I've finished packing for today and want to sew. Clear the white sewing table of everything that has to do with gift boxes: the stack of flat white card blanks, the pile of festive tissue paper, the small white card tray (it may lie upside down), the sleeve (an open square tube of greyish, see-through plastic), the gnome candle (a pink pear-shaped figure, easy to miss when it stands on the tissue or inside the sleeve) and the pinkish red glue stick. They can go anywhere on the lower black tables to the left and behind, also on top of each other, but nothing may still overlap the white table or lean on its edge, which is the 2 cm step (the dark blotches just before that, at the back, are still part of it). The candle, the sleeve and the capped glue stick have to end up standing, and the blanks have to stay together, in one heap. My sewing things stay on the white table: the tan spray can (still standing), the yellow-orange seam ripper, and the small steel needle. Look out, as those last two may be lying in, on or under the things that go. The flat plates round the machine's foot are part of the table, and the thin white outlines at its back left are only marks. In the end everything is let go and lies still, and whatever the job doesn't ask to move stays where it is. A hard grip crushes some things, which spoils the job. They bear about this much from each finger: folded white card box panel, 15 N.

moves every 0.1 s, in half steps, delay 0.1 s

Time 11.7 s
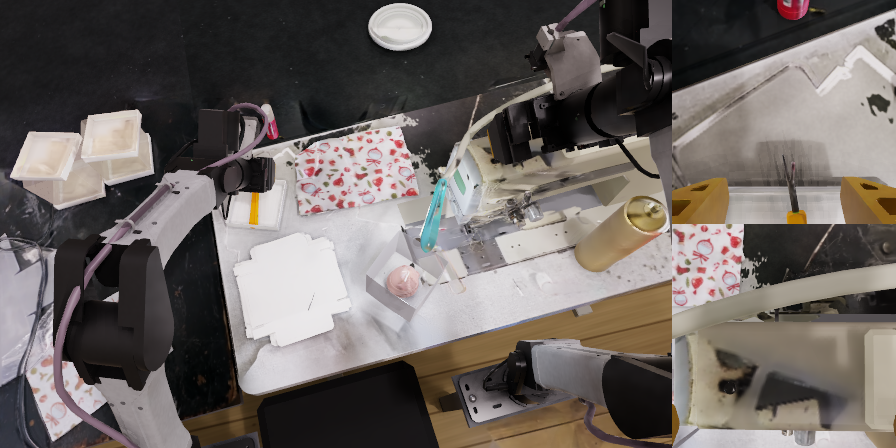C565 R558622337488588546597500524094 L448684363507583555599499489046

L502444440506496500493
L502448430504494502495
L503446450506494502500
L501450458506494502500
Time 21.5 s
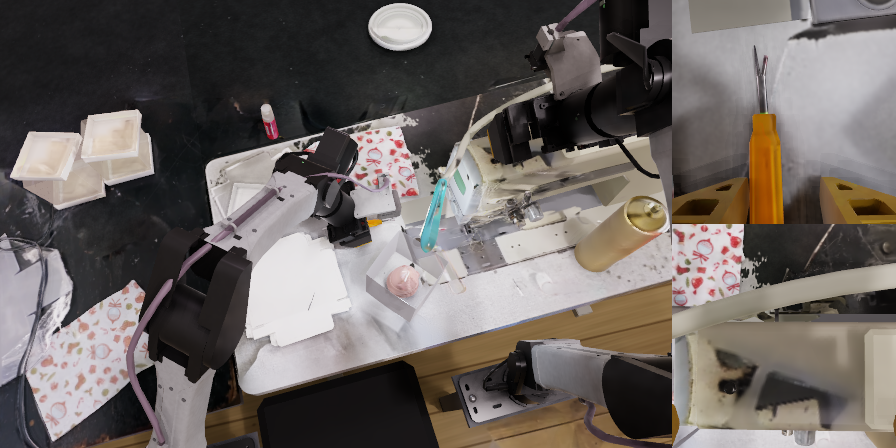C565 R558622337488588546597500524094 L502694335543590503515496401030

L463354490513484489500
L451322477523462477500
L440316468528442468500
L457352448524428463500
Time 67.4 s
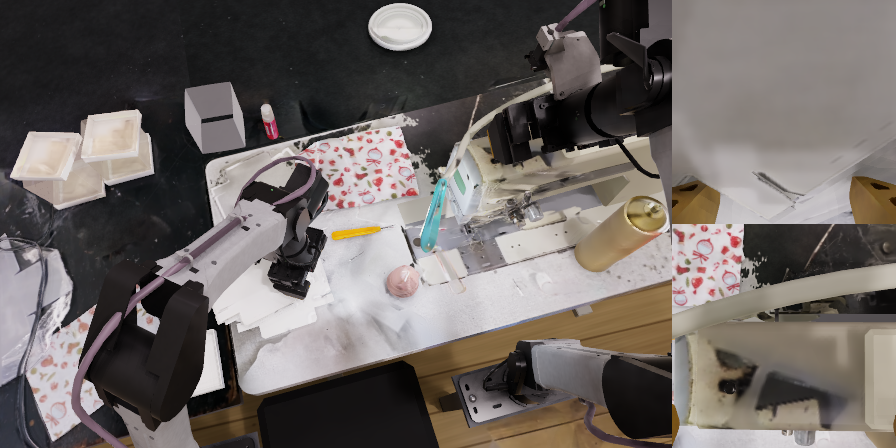C565 R558622337488588545597500525094 L472694316508600496531501595057

L419498553505504510500
L404498564505502510500
L417498551503502512500
L417498547503502512500
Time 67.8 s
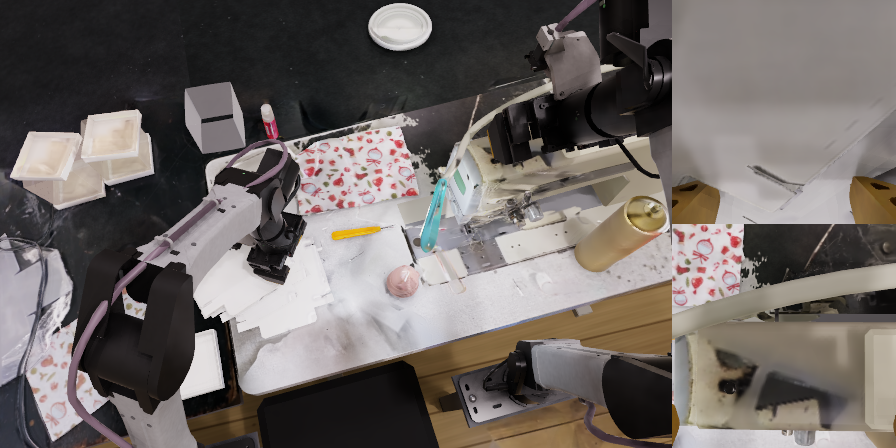C565 R558622337488588545597500525094 L463694323508600497530501595057

L413498547503504510500
L399498556503502510500
L415498545503502510500
L414498539503504510500
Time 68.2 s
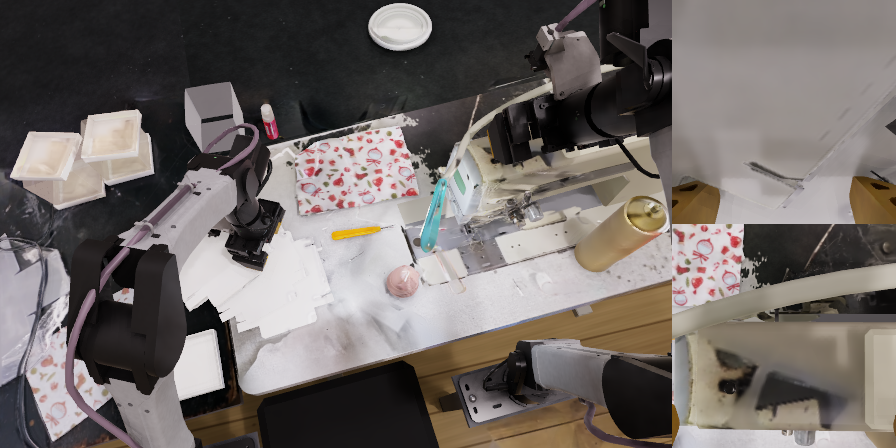C565 R558622337488588545597500525094 L454694329508600497530501596057

L406498536503504510500
L390498539503504510500
L408498530503504510500
L407500524503504512500
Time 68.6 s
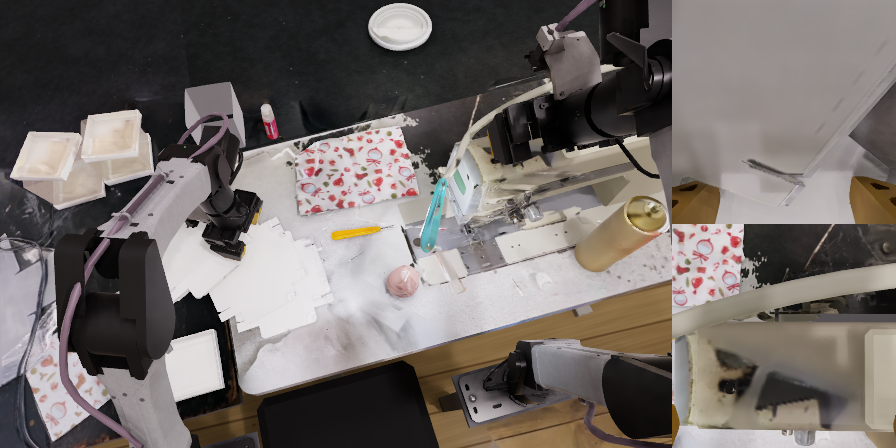C565 R558622337488588545597500525094 L443694334508600497529500596057

L403498520501506510500
L387500521501504510500
L403500516501504510500
L409488513501504510500
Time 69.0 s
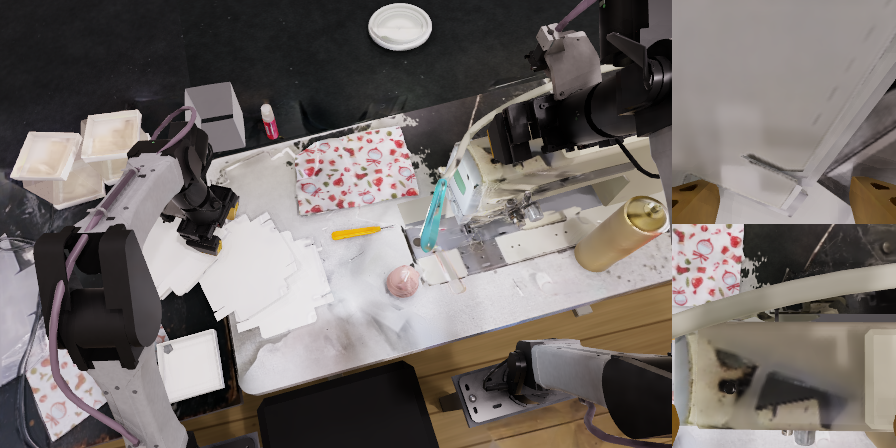C565 R558622337488588545597500525094 L430694336508600497529501596057

L411476515502506508500
L397466518502504508500
L415466517504504508500
L417442521509512510500
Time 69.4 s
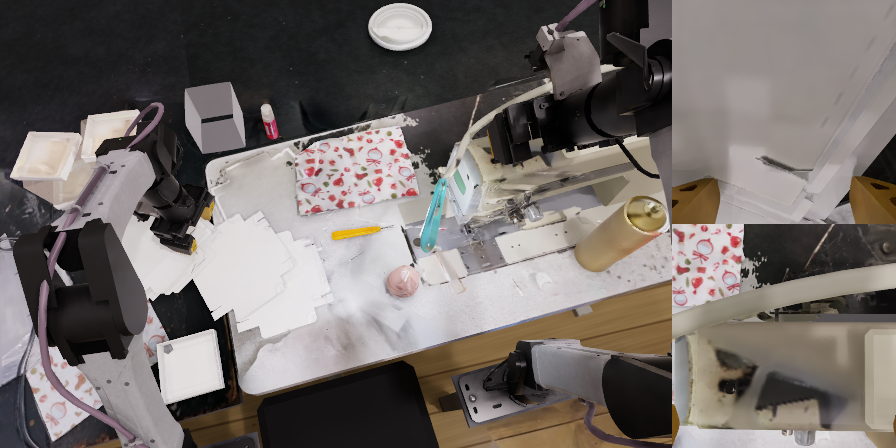C565 R558622337488588545597500525094 L419693336507600495529503596057

L417420519511518509500
L427414516517530513500
L439424512521540519500
L466430500521548521500
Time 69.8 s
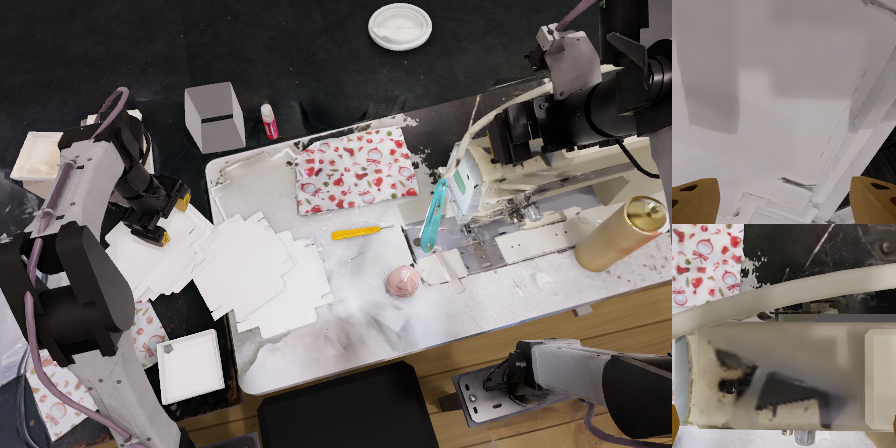C565 R558622337488588545597500525094 L411687337504600496539502592057

L480422495525552521500
L486418495527552520500
L488420493525554523500
L491428490523554523500
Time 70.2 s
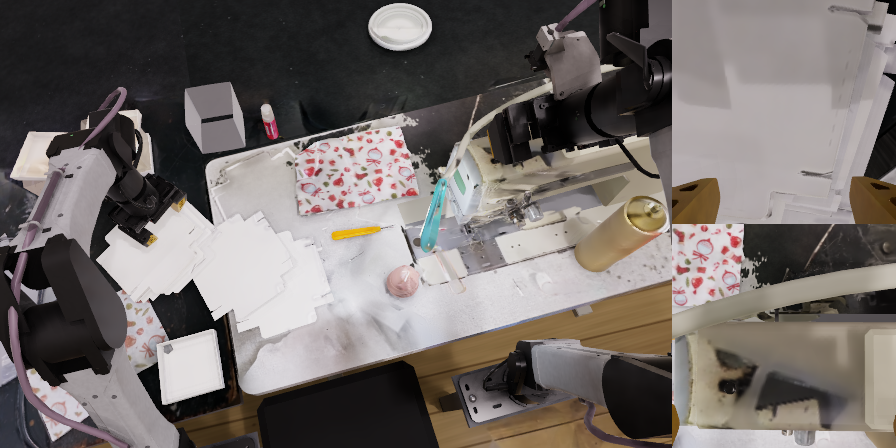C565 R558622337488588545597500525094 L410682336499600506559496580057

L495430490523554523500
L495430490523554523500
L495430490523554523500
L497430490523554523500
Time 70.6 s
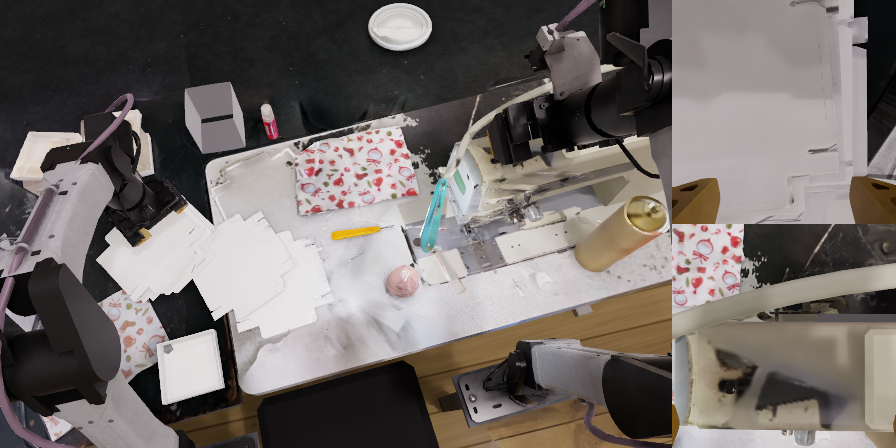C565 R558622337488588545597500525094 L411677335494599516578495562057

L497430490523554523500
L497432490523554523500
L498432492523552521500
L500438494519544519500
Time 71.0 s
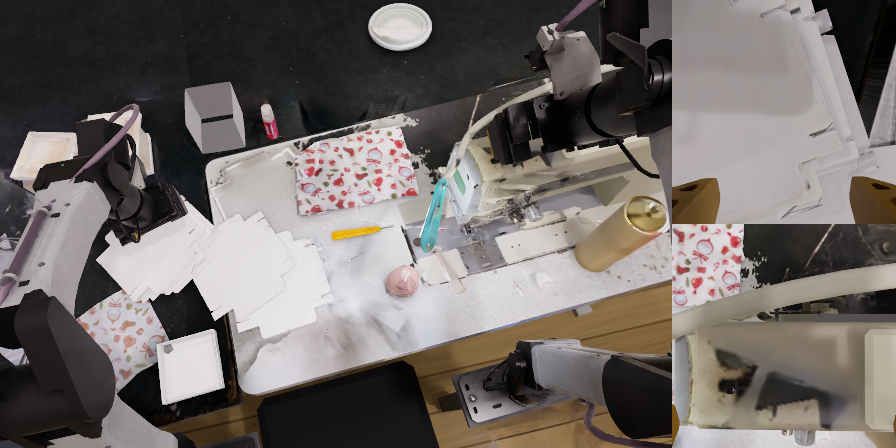C565 R558622337488588545597500525094 L412673333492596526592496540057

L500444496517536515500
L498452498515524511500
L498458498512514507500
L496460500510508505500
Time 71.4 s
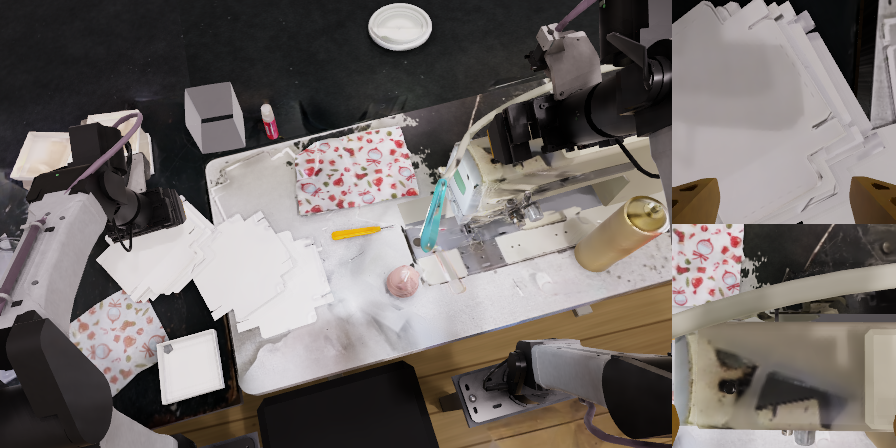C565 R558622337488588545597500525094 L412671332492595529596500527057

L496460502512506505500
L496458502512504503500
L496458502512504503500
L496464502510502503500
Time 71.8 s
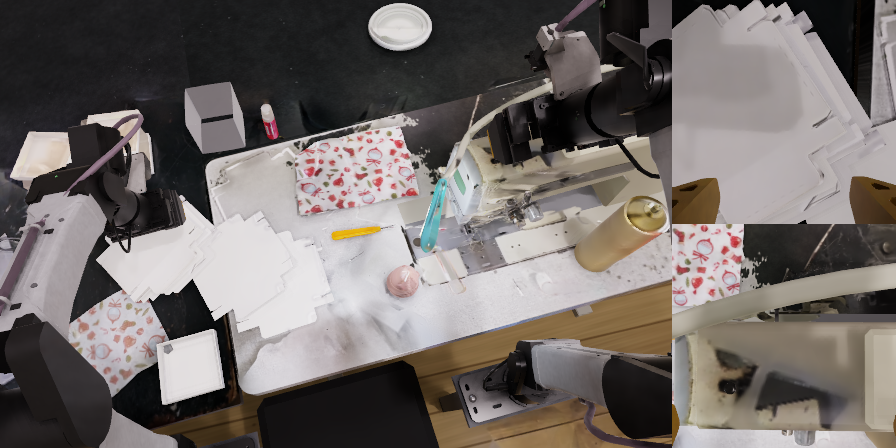C565 R558622337488588545597500525094 L412669332491595531597500526057

L498478502506502502500
L498490502
L498496502
L498496502
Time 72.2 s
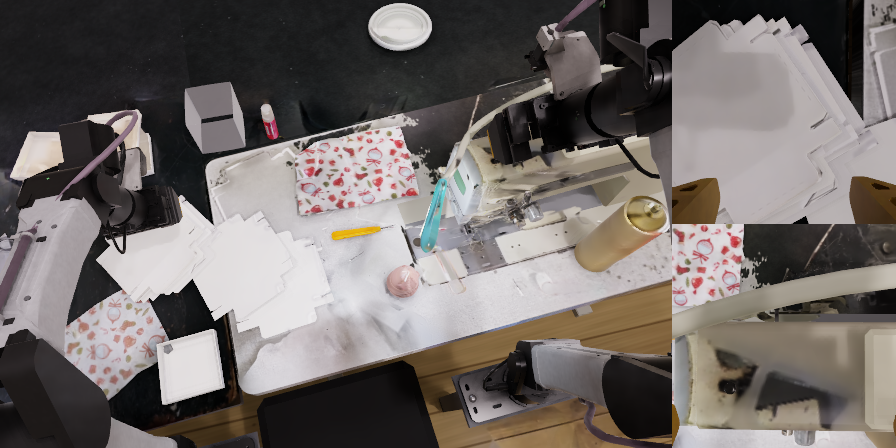C565 R558622337488588545597500525094 L412666332491594534597501525057

L500496502
L500496502
L500496502
L500496502
L498496502
L498496502
L498496502
L498498502
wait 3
L503510486498490498495
L504518474496482496495
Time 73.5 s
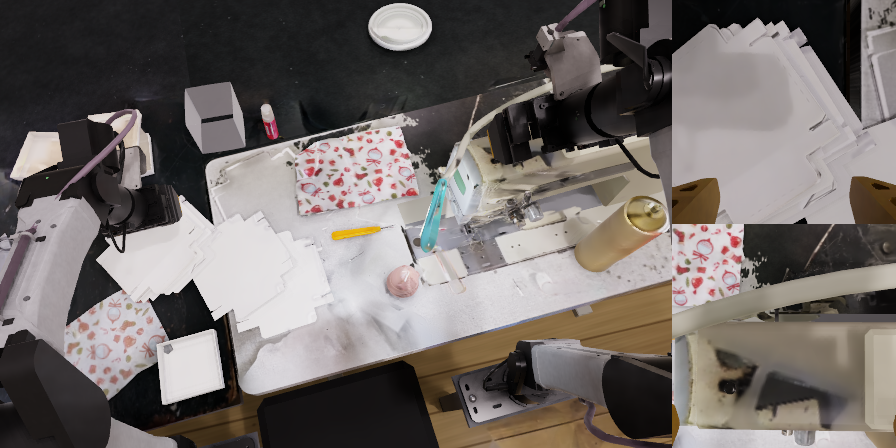C565 R558622337488588545597500525094 L412666333491593534597500526054

L511538443490462495494
L515560415483446491494
L518576397479430489494
L517580389479422489494
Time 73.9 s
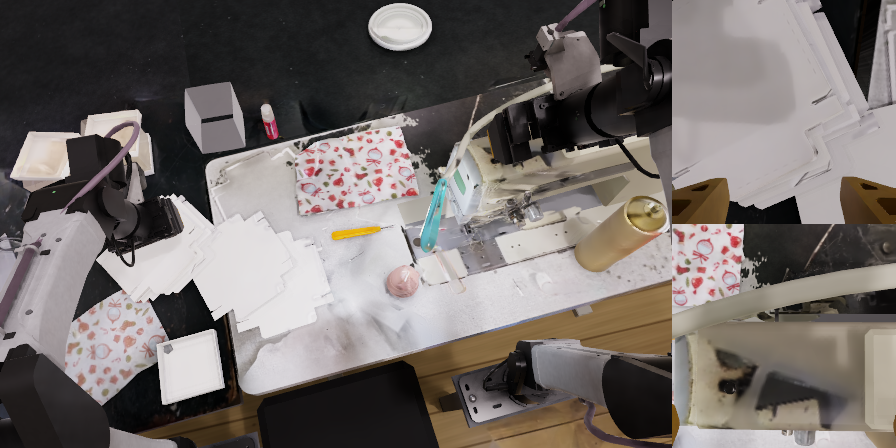C565 R558622337488588545597500525094 L414671323490596527590497544047

L516582391479420491494
L514584395482420493494
L509588417486436497494
L506592436490450499494
